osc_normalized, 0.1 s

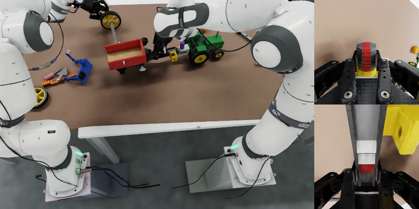R 458 -16 68, -7 33 -94, -98 -20 1, 33. L 748 226 67, 8 -70 -71, 13 -70 70, 33. Camera -235 17 914, 44 -3 -90, -6 -100 0

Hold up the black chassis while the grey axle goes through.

[0.000, 0.000, 0.000, 0.000, 0.000, 0.000, 0.99, 0.000, 0.000, 0.000, 0.000, 0.000, 0.000, 0.99]
